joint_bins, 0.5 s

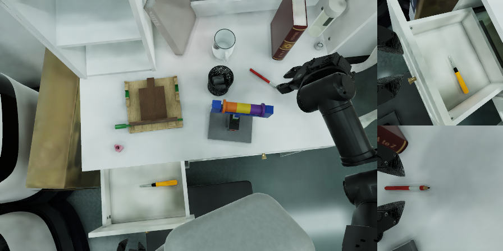R joints -31 -37 24 -88 -158 -60 -71, 519 -335 67, 24 25 -94, -73 68 0, 45. L joints 84 42 -9 -136 11 19 30, 9 259 -17, 47 0 -88, -38 -91 -20, 36. Camera 201 41 1003, 20 -2 -98, -10 -99 0

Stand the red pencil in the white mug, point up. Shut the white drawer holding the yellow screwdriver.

128 128 128 128 128 128 128 121 121 122 126 134 124 128 122 99
